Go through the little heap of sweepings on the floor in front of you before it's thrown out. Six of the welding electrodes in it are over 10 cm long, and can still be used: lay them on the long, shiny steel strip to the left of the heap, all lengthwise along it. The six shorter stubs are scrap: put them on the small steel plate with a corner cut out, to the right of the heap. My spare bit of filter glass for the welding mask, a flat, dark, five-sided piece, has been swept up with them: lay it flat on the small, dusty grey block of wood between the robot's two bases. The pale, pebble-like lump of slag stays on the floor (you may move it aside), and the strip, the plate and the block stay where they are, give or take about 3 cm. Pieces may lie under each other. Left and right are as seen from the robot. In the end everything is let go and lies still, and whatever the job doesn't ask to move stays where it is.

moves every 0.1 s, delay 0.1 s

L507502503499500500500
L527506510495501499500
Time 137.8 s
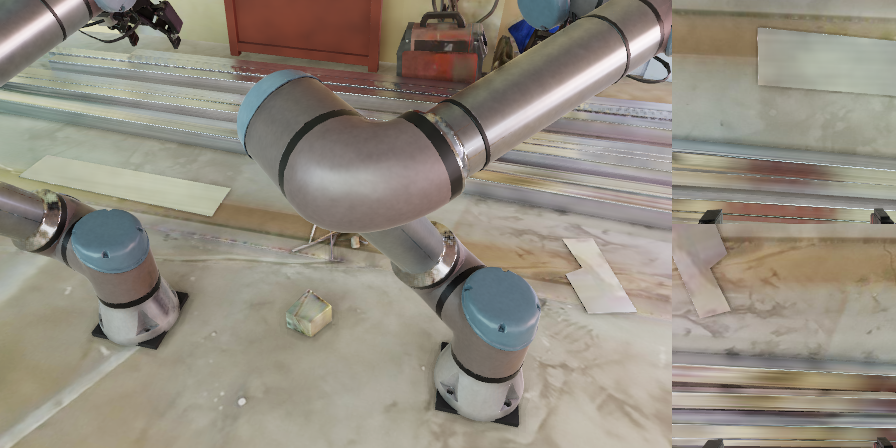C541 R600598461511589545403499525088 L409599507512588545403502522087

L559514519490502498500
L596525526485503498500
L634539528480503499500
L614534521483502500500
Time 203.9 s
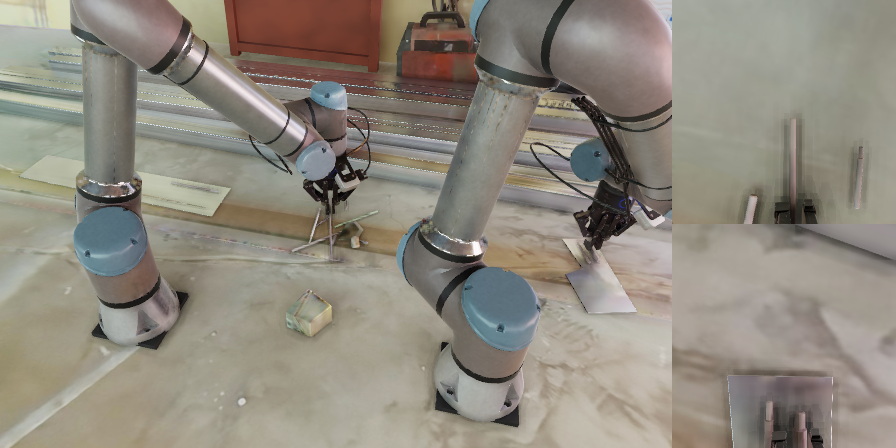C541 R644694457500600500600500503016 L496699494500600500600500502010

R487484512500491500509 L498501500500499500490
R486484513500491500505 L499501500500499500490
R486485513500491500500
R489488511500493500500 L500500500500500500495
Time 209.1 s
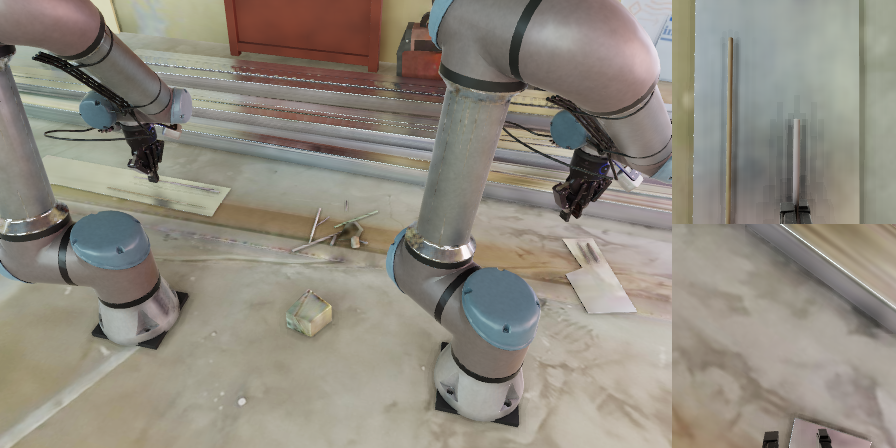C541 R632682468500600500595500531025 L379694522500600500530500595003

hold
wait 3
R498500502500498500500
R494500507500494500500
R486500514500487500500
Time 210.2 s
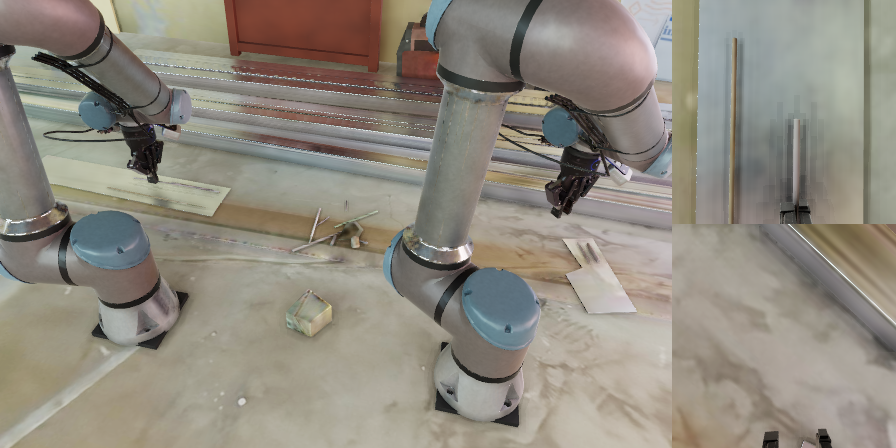C541 R626682474500600500587500549025 L379694521500600500530500596003

R432503555500446500500
R420503558500440500500
R409504559500434500500
R399505558500430500500
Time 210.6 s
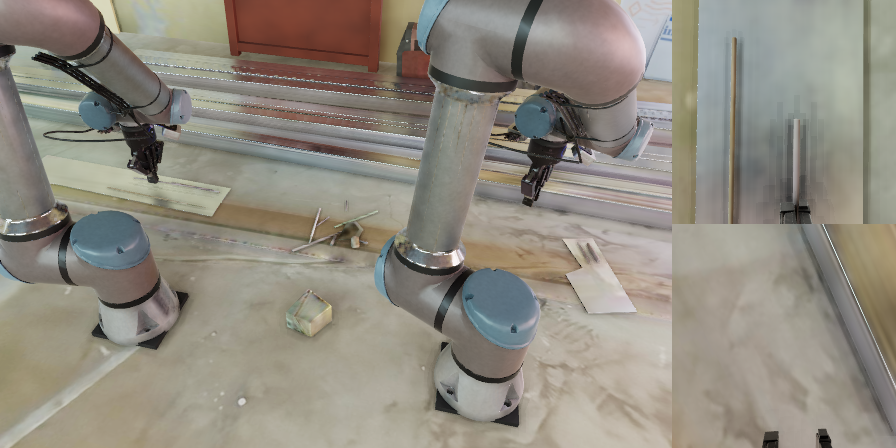C541 R609683487500600500556500583025 L379694521500600500530500596003

R389505555500426500500
R381506550500424500500
R407505536500442500500
R402505531500441500500
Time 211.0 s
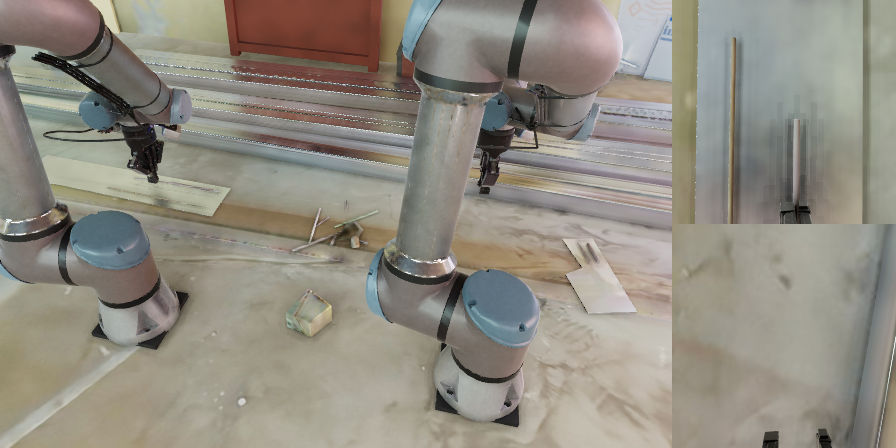C541 R583685500501600500498500600025 L379694521500600500530500596003

R397506525500440500500
R386506522500434500500
R378507517500431500500
R375507511500430500500
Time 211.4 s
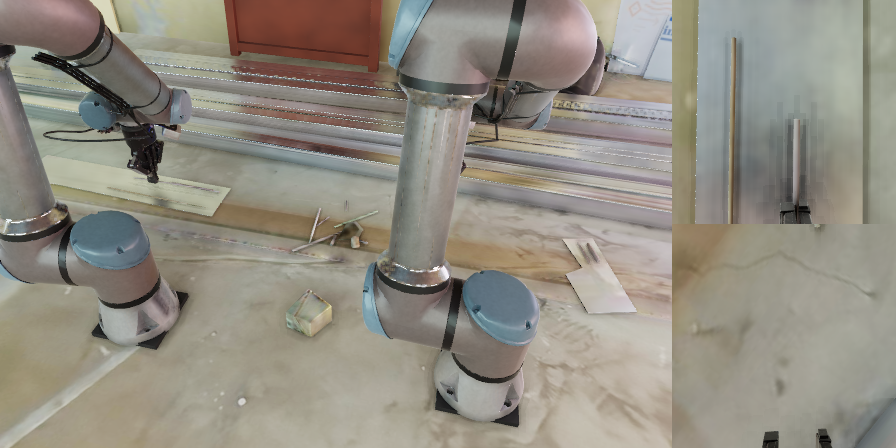C541 R558686506500600500450500587025 L379694521500600500530500596003

R377507504500432500500
R383507497500436500500
R392507492500442500500
R404506489500449500500
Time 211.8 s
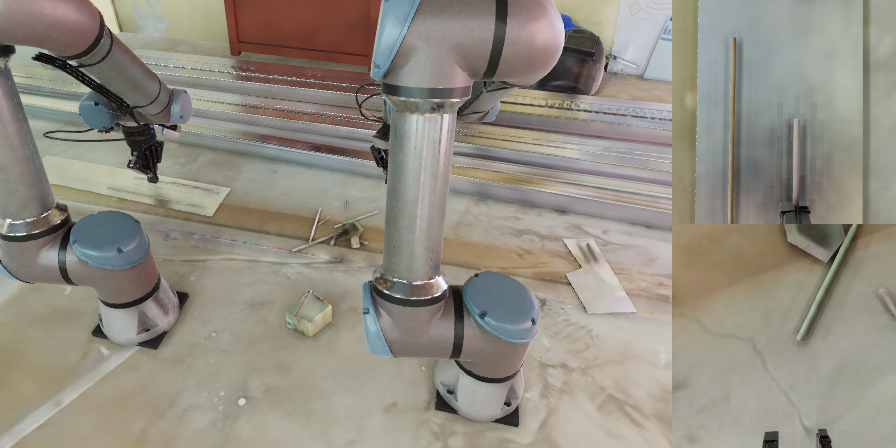C541 R529688507500600500412500547025 L379694521500600500530500596003

R418505488500456500500
R435504489500465500500
R453503491500474500500
R470502494500484500500
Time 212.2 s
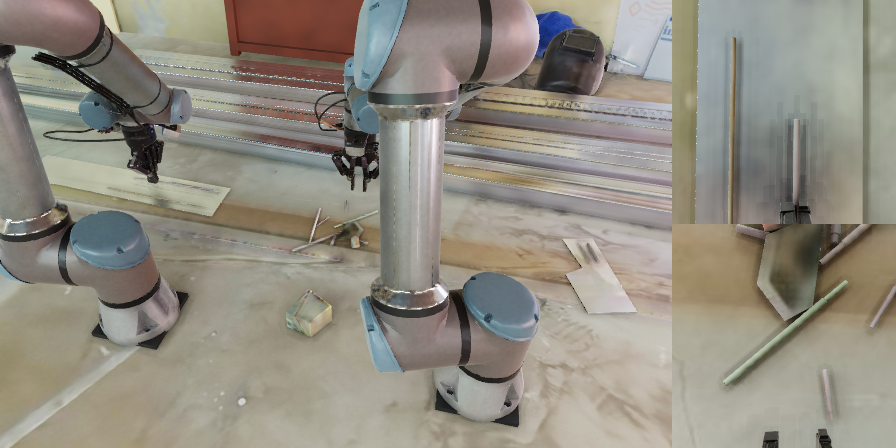C541 R510689505500600500401500513025 L379694521500600500530500596003

R483501496500491500500
R491500498500495500500
R495500500
R497500500
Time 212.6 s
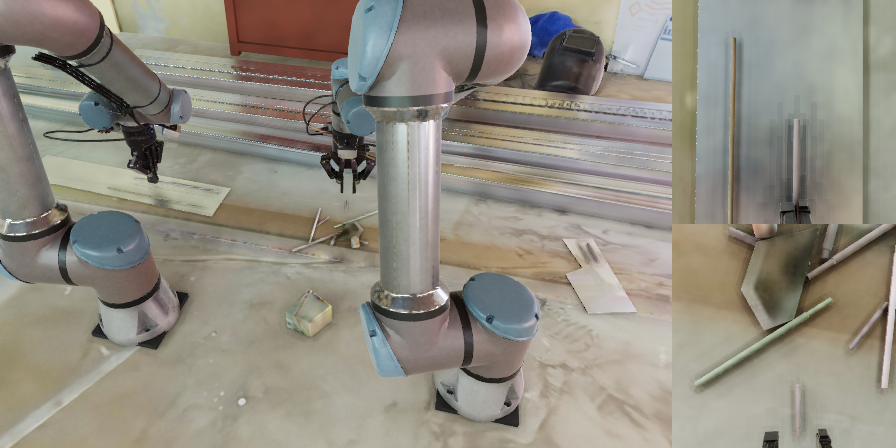C541 R507690504500600500400500506025 L379694521500600500530500596003

hold
hold
hold
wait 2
R501503497500500500485 L500505500
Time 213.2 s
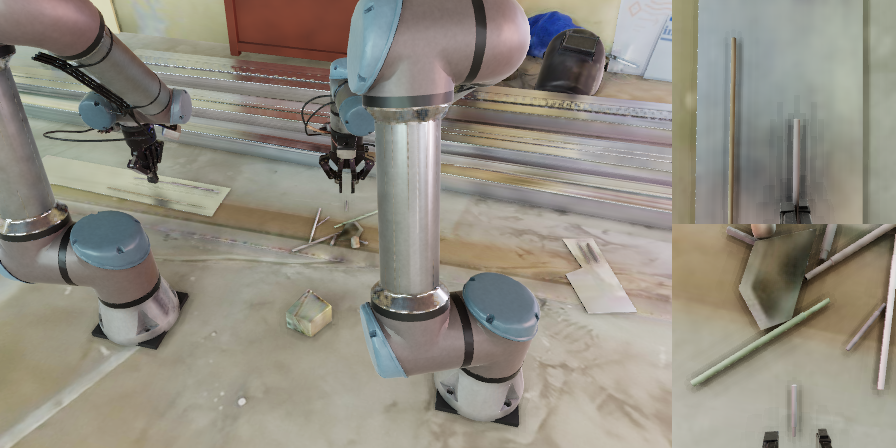C541 R506690504500600500400500505025 L379694521500600500530500596003

R500506493500501500485 L500511500
R500510489500501500485 L500512500
R500513487 L500512500
R500515488500500500492 L500509500499500500514
